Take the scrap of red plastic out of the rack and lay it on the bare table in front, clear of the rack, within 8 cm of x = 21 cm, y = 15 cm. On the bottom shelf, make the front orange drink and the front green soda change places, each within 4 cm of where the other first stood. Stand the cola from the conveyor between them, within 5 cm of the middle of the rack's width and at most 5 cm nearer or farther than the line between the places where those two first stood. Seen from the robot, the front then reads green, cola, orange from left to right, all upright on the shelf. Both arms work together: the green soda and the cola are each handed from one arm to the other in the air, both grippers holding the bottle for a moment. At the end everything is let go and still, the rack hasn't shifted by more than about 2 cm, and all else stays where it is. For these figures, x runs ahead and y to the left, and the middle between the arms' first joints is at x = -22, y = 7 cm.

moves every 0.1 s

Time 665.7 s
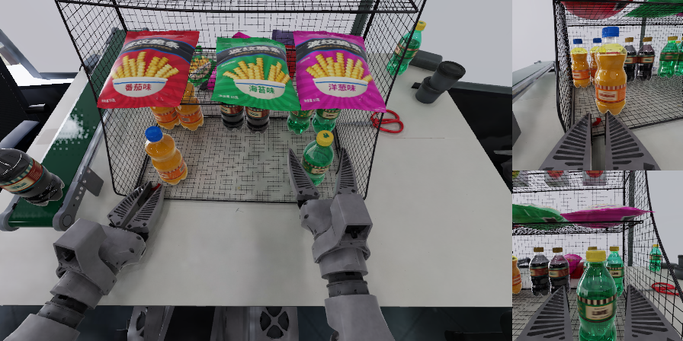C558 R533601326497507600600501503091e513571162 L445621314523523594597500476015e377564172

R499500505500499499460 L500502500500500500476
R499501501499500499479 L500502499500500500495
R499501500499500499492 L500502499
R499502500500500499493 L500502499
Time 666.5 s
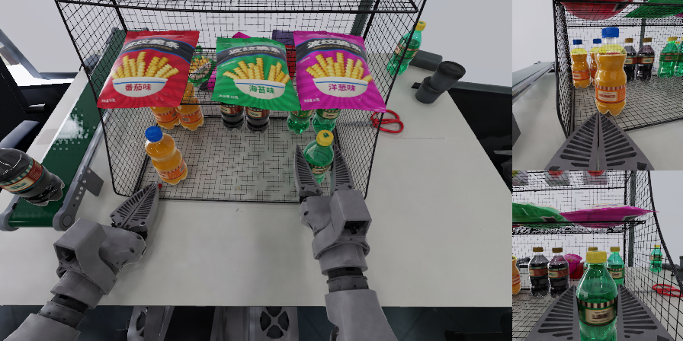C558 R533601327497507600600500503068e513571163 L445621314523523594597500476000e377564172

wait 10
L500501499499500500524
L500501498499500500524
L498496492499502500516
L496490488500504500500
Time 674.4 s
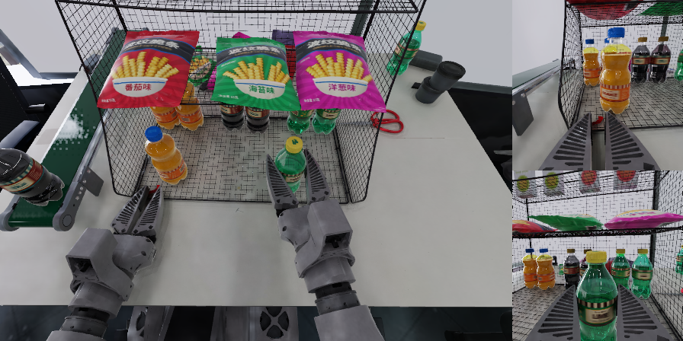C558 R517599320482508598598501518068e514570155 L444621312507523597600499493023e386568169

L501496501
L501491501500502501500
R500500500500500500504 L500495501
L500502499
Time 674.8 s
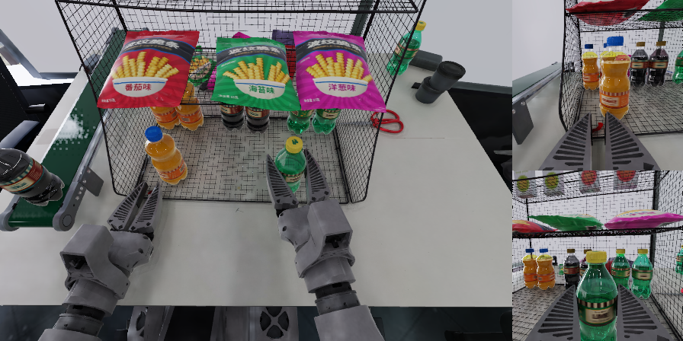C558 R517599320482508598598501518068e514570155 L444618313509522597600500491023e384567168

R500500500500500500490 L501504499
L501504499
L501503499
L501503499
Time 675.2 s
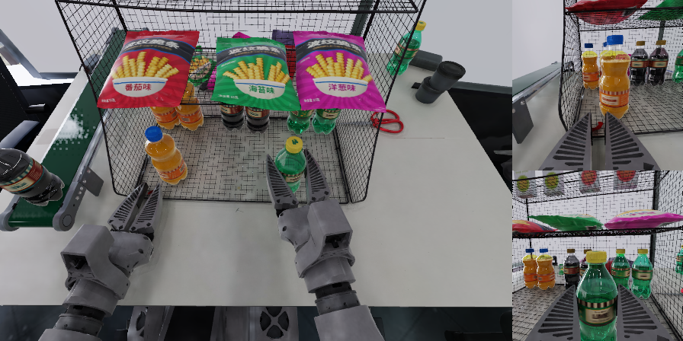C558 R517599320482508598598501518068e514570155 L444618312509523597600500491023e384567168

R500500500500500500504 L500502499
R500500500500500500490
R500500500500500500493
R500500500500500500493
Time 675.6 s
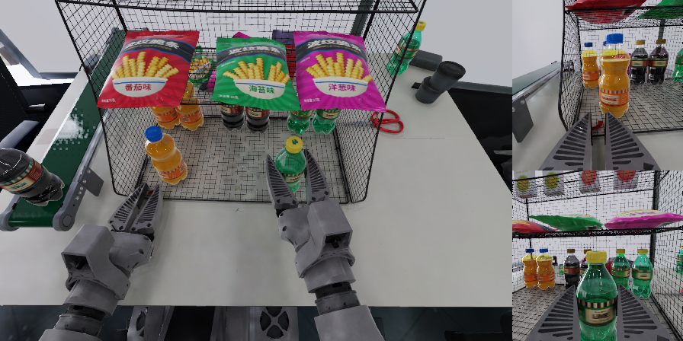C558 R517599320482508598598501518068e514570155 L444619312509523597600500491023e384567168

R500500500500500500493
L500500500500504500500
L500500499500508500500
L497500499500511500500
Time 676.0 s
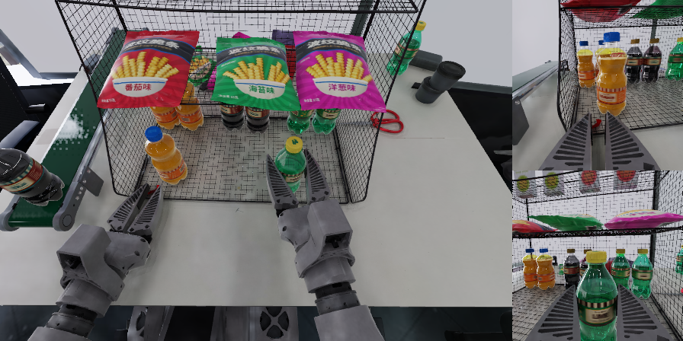C558 R517599320482508598598501518068e514570155 L445619312517524596599500483023e380566169

L497499499500513500500
L496496500501511501500
L497496500501508501500
L498496501501504500500
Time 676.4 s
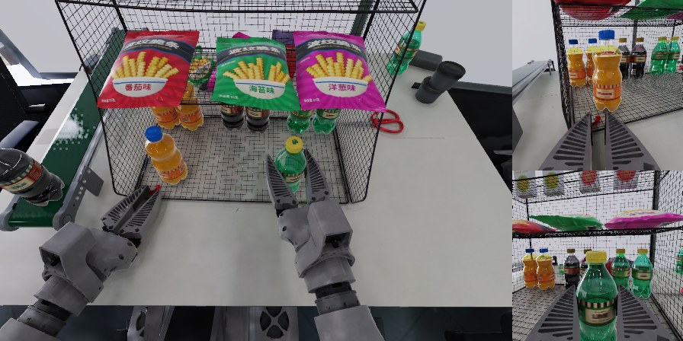C558 R517599320482508598598501518068e514570155 L444620311530525592595500469023e373562169

L498496502
L499496502
L499496502
L499496502
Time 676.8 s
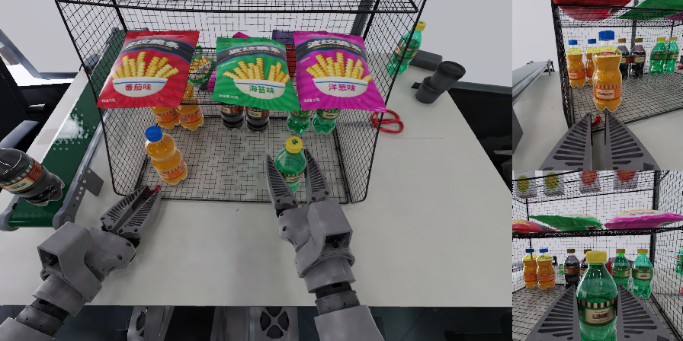C558 R517599320482508598598501518068e514570155 L444620311530525592595501469023e372561170

L499496502
L499497502
hold
hold
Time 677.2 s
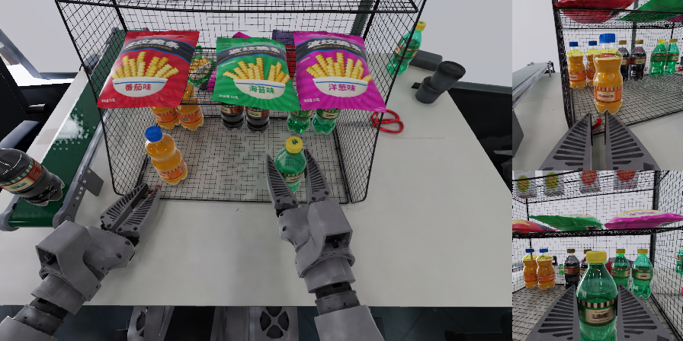C558 R517599320482508598598501518068e514570155 L444619311530524592595500469023e372561170

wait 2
L501503506
L503506512
L502506510
L501504505
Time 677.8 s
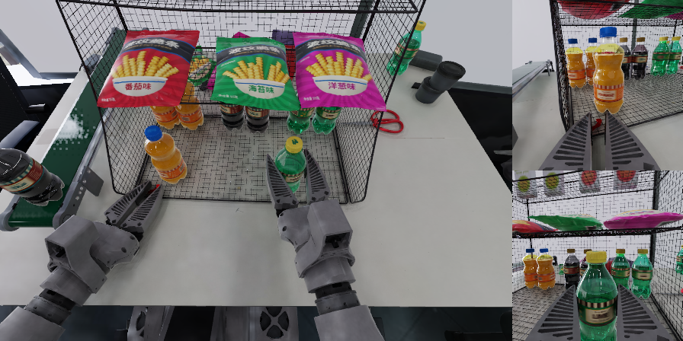C558 R517599320482508598598501518068e514570155 L444621314530524592595500469023e374562172

L501503502
L500502500
L500502499500500500477
L501502499500500500477
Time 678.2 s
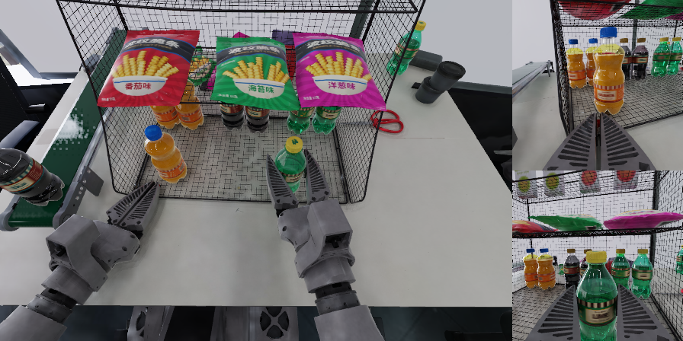C558 R517599320482508598598501518068e514570155 L444621315530523592595500469005e374562173

L501502499500500501495
L501502499
L501502499
L501502499
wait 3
L500499500
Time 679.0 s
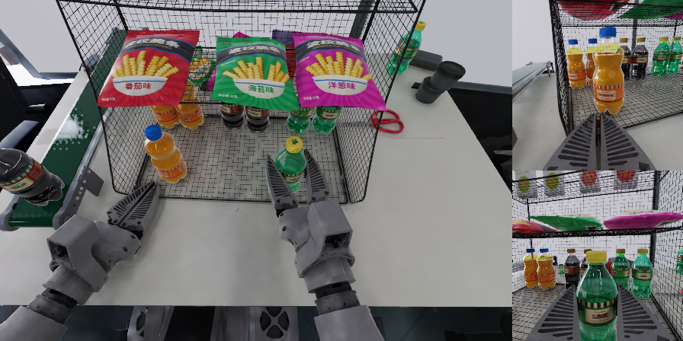C558 R517599320482508598598501518068e514570155 L444621315530523592595501469005e374563173

L500497500
L499493499
L498490498
L498494499
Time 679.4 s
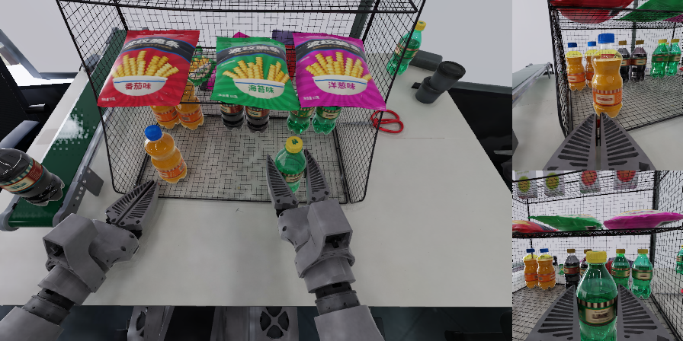C558 R517599320482508598598501518068e514570155 L445619314530523592595501468005e373562172

L498499499
L498500500
L498499500
L498499501
L498499501
hold
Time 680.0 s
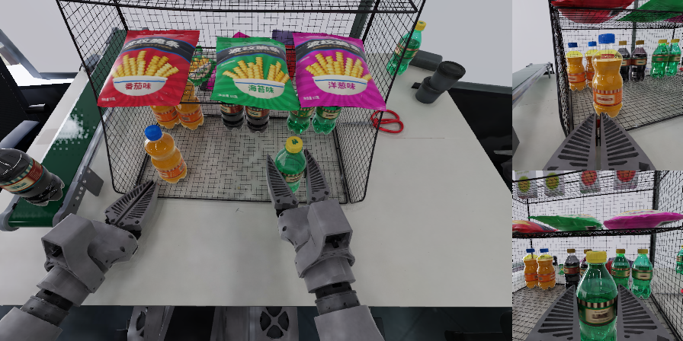C558 R517599320482508598598501518068e514570155 L444619314530523592595501469005e373562171

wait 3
R488499495500497500490 L499493493500501499496
R477498489500494500490 L498487486500502499496
R462496482500490500490 L499491476499508500496
R453496478501487500504 L501495469499514501496
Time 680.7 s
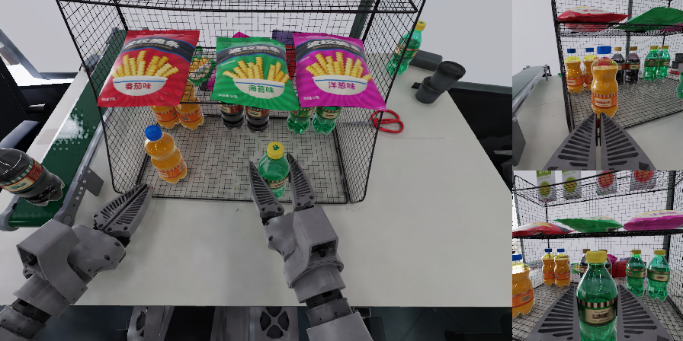C558 R505598315471508595596501529068e515570152 L444614308537523590592500462005e367558168

R449497475501486500500 L504499461500516501496
R450497475500486500490 L508500456501515500496
R449496475500486500490 L513504453500514500496
R449496475500486500504 L516506453500514500496
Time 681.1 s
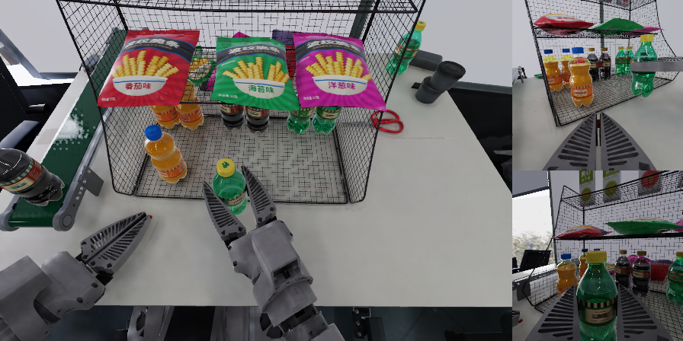C558 R484596305452507587588501548068e517569148 L448615291556523580582500443005e359550163

R450497476501487500500 L513510464500511500496
R451497477501487499490 L508516474500507501496
R460498480500489499490 L505515486500504501496
R470498485500491499504 L502512495
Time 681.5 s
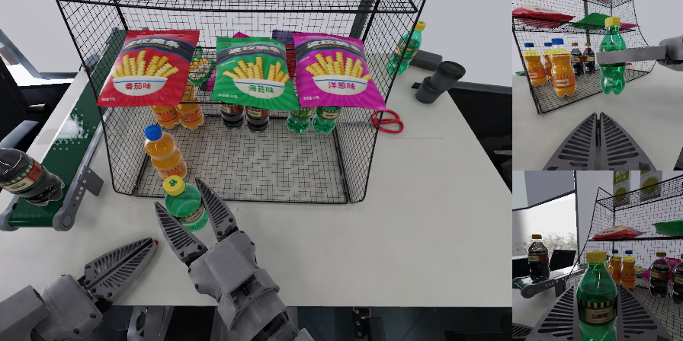C558 R465595296438507578578501562068e518569146 L450621282562525574577500436005e358549162

R484499493500495499500 L502505500
R495499499500499500490 L502500501
L502498500
R499499500500500500504 L503498499
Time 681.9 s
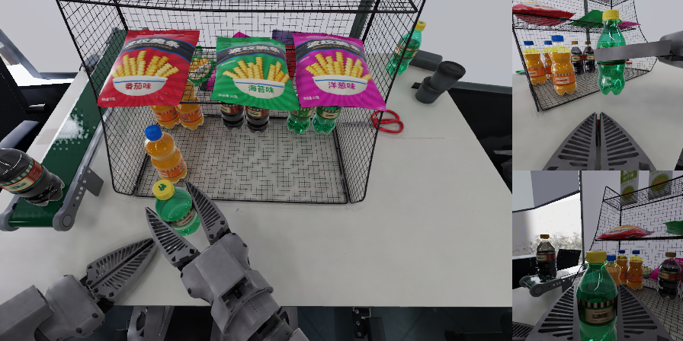C558 R463595295436507576577501564068e519569146 L450622282562525574577500436005e359550162

L503498499
R499499500500500500490 L502498499
hold
R499500500500500500504 L501499500501500500526
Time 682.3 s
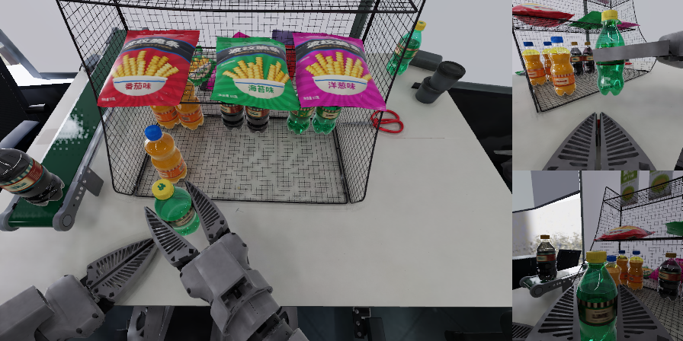C558 R463595295436507576577501564068e519569146 L451621282563524574576501435008e358549162

L501499500500500500526
R500501500500500499490 L502486498501500498540
L503474495503500497527
R500500500500500500504 L515472499508499493540
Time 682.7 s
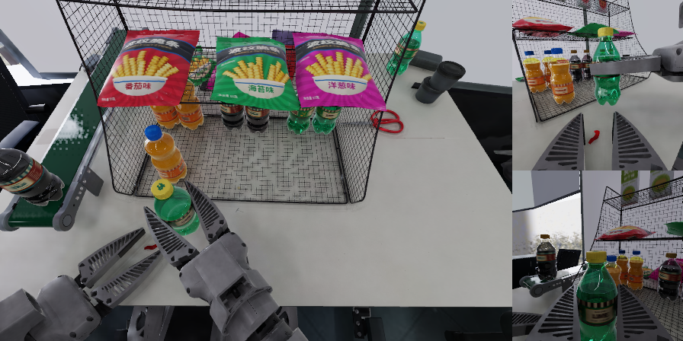C558 R463595295436507576577500564068e519569146 L453614281564519575576500435059e359550162

L528471505513499489540
L536478523509500493535
R500500500500500500490 L538484538503500497518
L530492536500499499506
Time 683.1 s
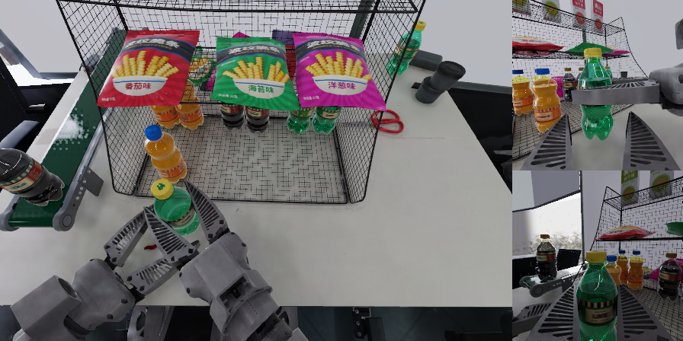C558 R463595295436507576577500564068e519569146 L467607289565506576576500435101e368558166

R500500500500500500504 L522497530
L511500517500500501460
L502500507500500501460
R500500500500500500490 L499502501500500501478
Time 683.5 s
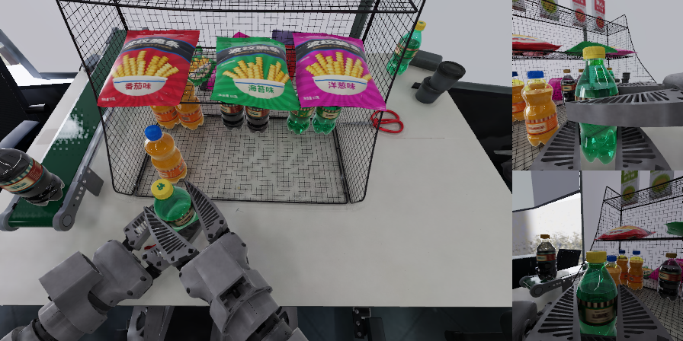C558 R463595295436507576577500564068e519569146 L471606295564506576577500436067e371561170

L500503499500500500492
R500500500500500500504 L501503499500500500492
L501503500500500501493
L500502500
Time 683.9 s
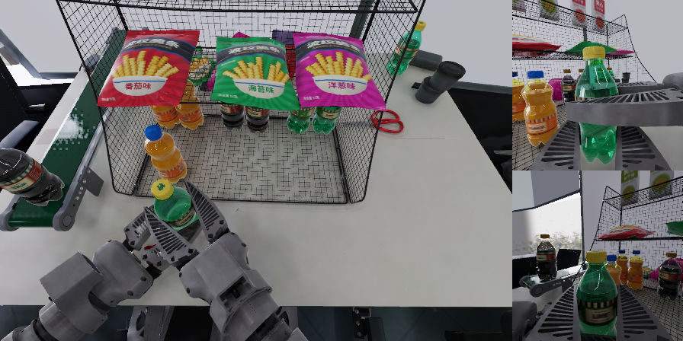C558 R463595295436508576577500564068e519569146 L471606295564506577577501436066e372561170

R500500500500500500490 L500502499
L500502499
R500500500500500500504
hold
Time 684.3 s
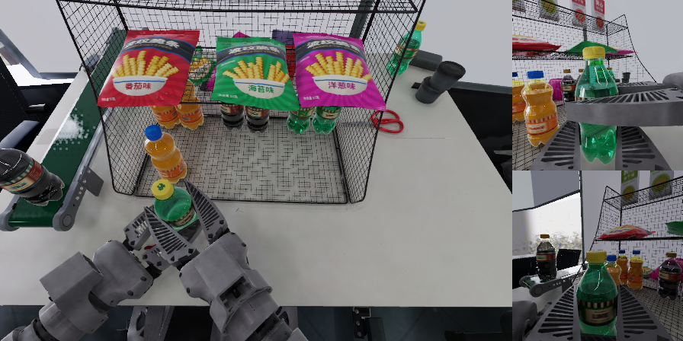C558 R463595295436508576577500564068e519569146 L471606295564506577577501436066e372561170

hold
R500500500500500500490
hold
R500500500500500500504
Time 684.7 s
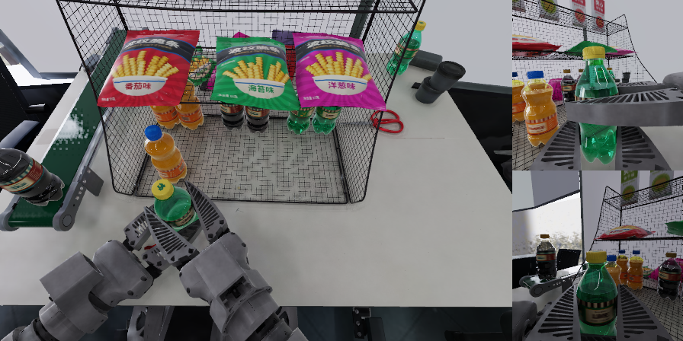C558 R463595295436508576577500564068e519569146 L471606295564506577577501436066e372561170

R501500499500500500540
R501500499500500500540
R508500491500500500527 L500497501
R514501484500500500507 L500496502
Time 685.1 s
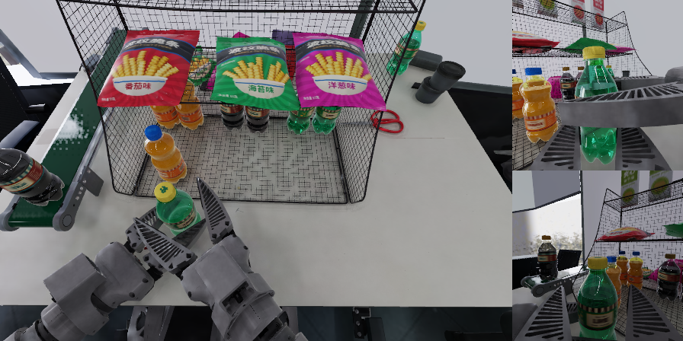C558 R464594293436507576577500564108e519568145 L471608294564507576577501436066e371561170

R517502481 L487496500
R516502480 L474496498500498499490
R510502487 L459496495500497499490
R504503495 L454497491500497499490
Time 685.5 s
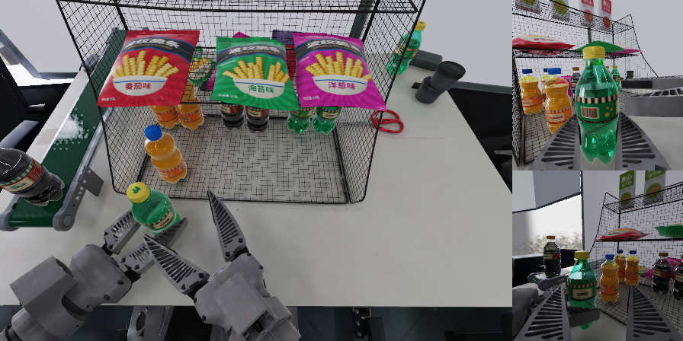C558 R469595287436507576577500564108e521567140 L459607294562507578578500438066e367557167

R499507509500500500493 L451498491501497500490
R496512520500501500493 L453498491501497500490
R490517532 L460499493
R488520540500502500500 L470499494500499500490
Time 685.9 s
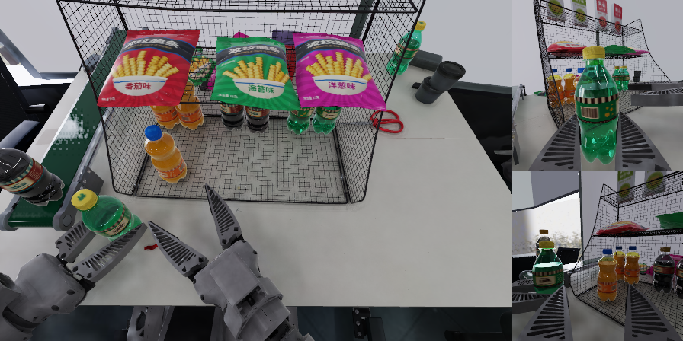C558 R467599294436507577577500564102e520569146 L443607291559506580580501440066e361552162

R489519543 L484498497
R488518542501502500500 L494498499
R490515535 L499498500
R492511528 L499497501
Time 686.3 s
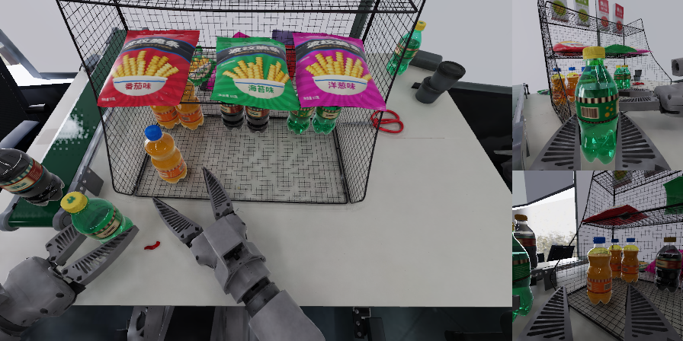C558 R462608310438507578578500562102e515571163 L439607290559507580580501441066e360551162

R496505516 L499497501
R498501506 L499496501
L499497501
hold
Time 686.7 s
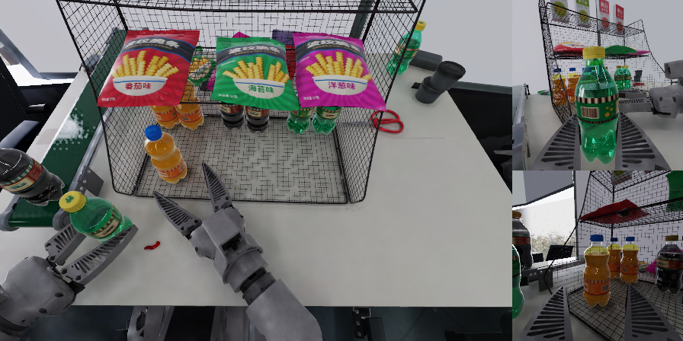C558 R461609313438507578579500562102e515572167 L439607290559507580581501441066e360551162

hold
hold
R492500511
R483500522
R478498531
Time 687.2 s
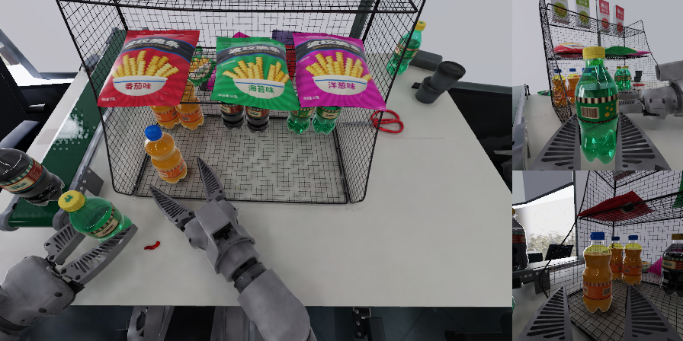C558 R457610318438507578579500562102e512571173 L439606290559506580581501441066e360551162

R477497534
R480495530
R483495524
R491497513500501500460
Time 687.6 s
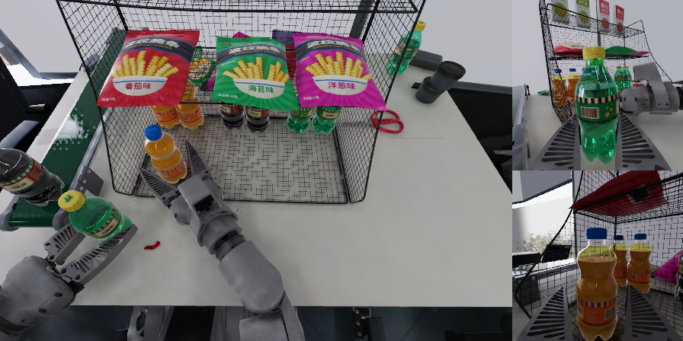C558 R450609328438507578579500562102e509569183 L439606290559506580581501441066e360551161

R497498505500500500460
R500500501500500500480
R500500500500500500491
R500500500500500500491
R500500500500500500491
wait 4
R509492500500502500490
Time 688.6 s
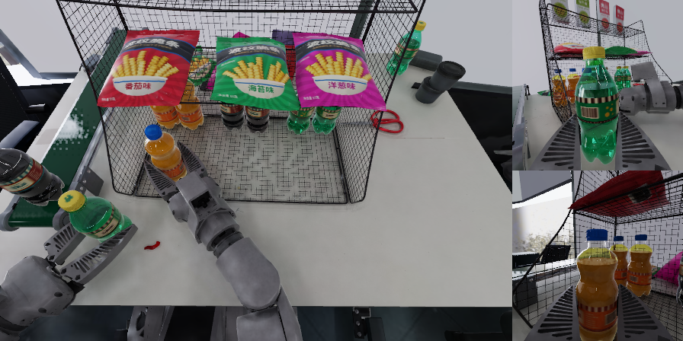C558 R449608329439507579579500561070e508569183 L439606290559506580581501441066e360551161

R518484500500503500490
R537489499500507500490
R551498498500511500490
R558502497499512501490 L507501507500497500490
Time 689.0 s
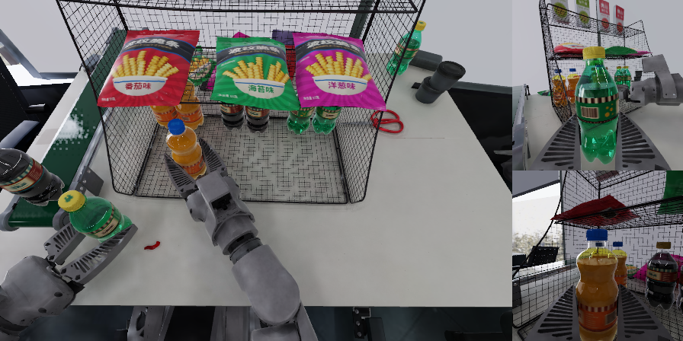C558 R464605329448507585585499552070e510571176 L439606291558506581581501442066e361552162

R558501497499511501490 L513502514500494500490
R558501497500512500490 L523504521499491500490
R557501497500512500490 L526503528499489500490
R557499497500512501490 L527502534500488499490
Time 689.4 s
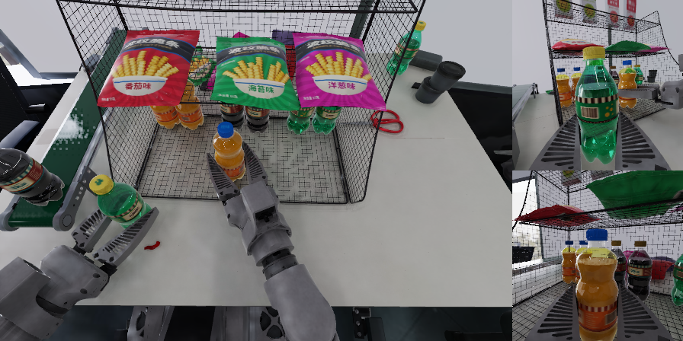C558 R488605328463508593593500537070e512571169 L447607300547506588588501453066e369558163

R558498498500512501490 L525502539500486499490
R558500498500511501490 L520503542500486500490
R557500497500511501490 L515502543500486500490
R558498498501512500490 L509502544499486500490
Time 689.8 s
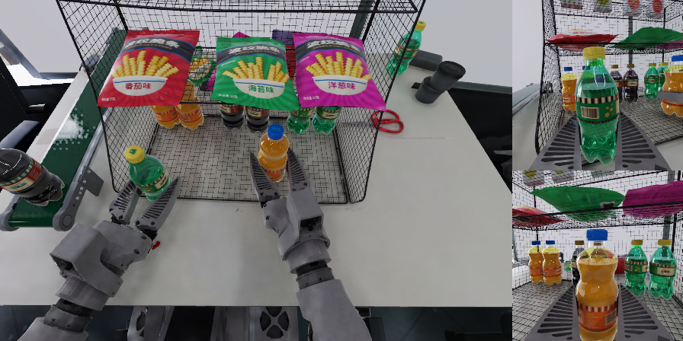C558 R509606328476508597597500524070e514571166 L453608314530506595595501470066e383567169

R557497498501512500490 L507502543499487499490
R550499498501510501490 L505504535500490500490
R543501498501509501490 L506507526500492500490
R527507499500506500490 L504507515501496500490
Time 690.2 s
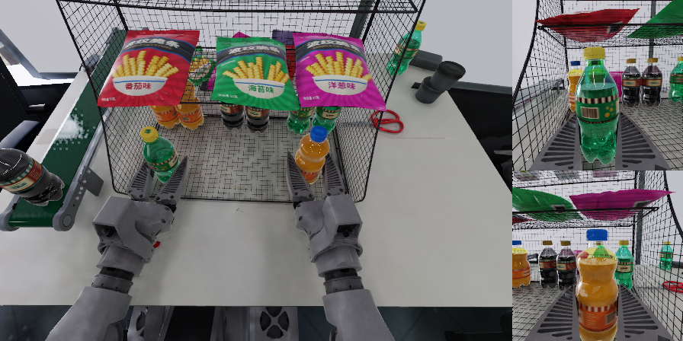C558 R529606327491507599600500509070e515572165 L453611328514507599599500486066e396570180

R513509499 L505505507
R506504500 L503503503
R505499501 L504501501
R504499501 L504501500
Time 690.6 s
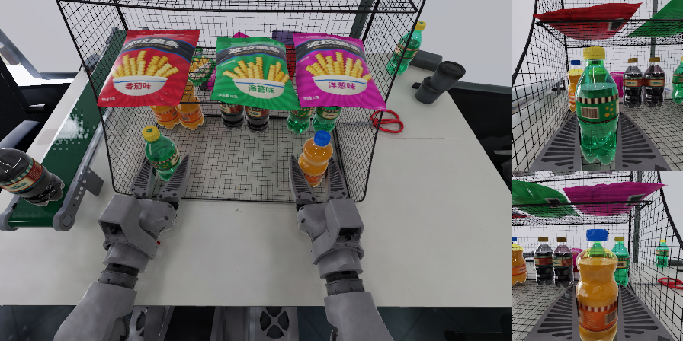C558 R531609327493507599600500508070e515572166 L453612329513506599599500487066e398570183

R504499501 L504501500
R504499500 L504501499
R502499500 L503501499
hold
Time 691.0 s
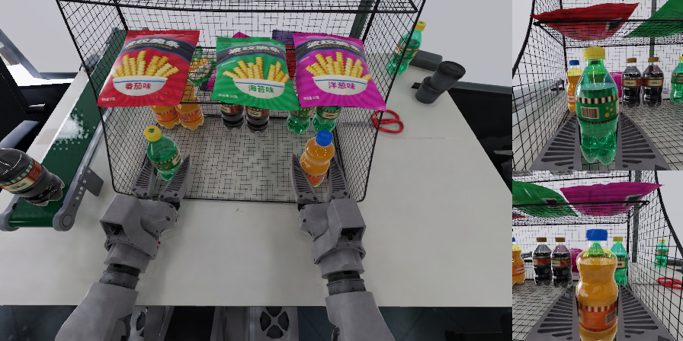C558 R532609327493507599600500507070e515572166 L454612329514506599599500486066e398570183

hold
hold
hold
R500500499500500500522 L500500499499500500527
R500500499500500500522 L500500499499500500527
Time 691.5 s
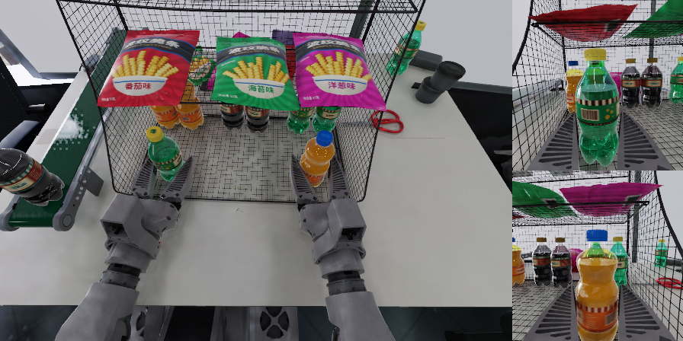C558 R532609327493507599600500507076e515572166 L455612329514506599599500486075e398570183

R501499487500500500515 L497498486500500500517
R502498475 L494497472
R502501461 L492494458
R502501453 L490492450
